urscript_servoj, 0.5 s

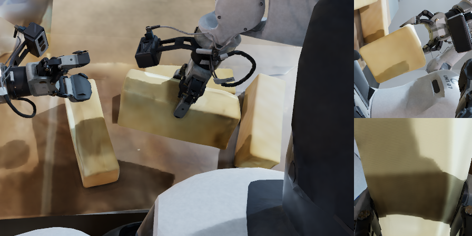R joints -132 86 139 -86 60 -24 64, 322 40 211, -32 25 -91, 89 -24 -38, 80. L joints -10 -14 35 -93 -90 -36 -64, 375 222 223, 17 -98 0, 0 0 100, 103. Camera 11 200 847, 39 -21 -90, -8 -98 20
servoj([-2.3116, 1.5060, 2.4290, -1.5076, 1.0545, -0.4129, 1.1196]) # right
rq_move(85) # right
servoj([-0.1682, -0.2392, 0.6106, -1.6313, -1.5719, -0.6303, -1.1188]) # left
rq_move(37) # left

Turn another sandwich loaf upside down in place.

servoj([-2.4651, 1.4781, 2.4283, -1.2695, 1.3002, -0.3296, 1.2353]) # right
rq_move(171) # right
